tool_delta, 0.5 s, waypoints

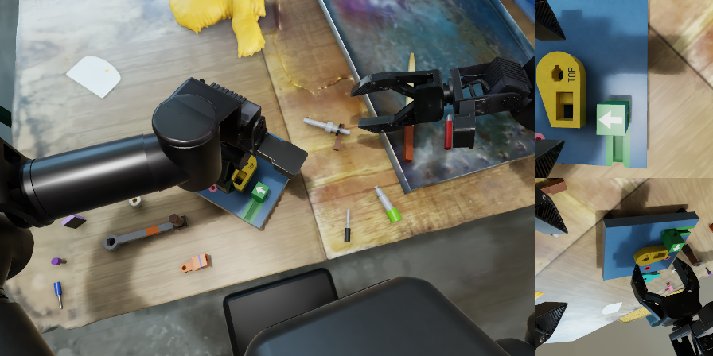R 186 540 335, -87 47 12, -39 -82 41, 77. L -56 634 232, -2 100 0, -50 -1 -87, 103. Camera 709, 0 95 32, 100 0 0

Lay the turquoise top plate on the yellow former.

R500500500500500500501 L401489479531469541499
